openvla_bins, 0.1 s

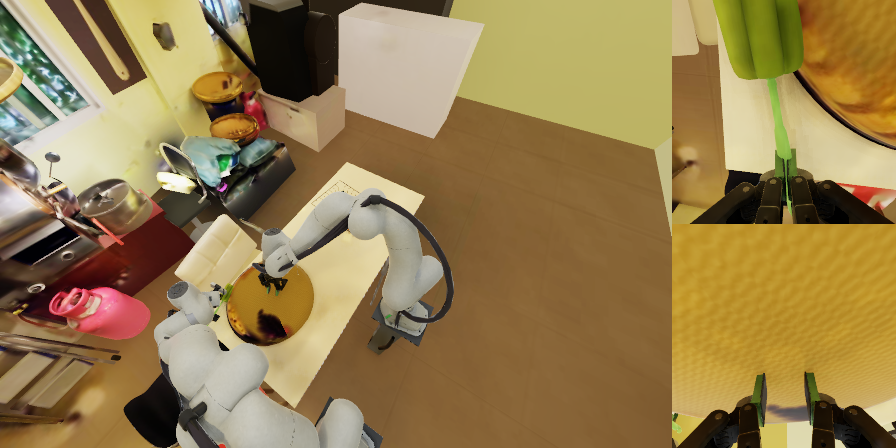R -302 323 1147, -12 85 51, 96 22 -14, 38. L -572 431 1103, -7 59 81, 90 38 -20, 5. Camera 1184, 0 -57 -82

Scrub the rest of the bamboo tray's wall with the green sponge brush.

128 128 128 128 128 128 110 133 134 123 127 124 120 0
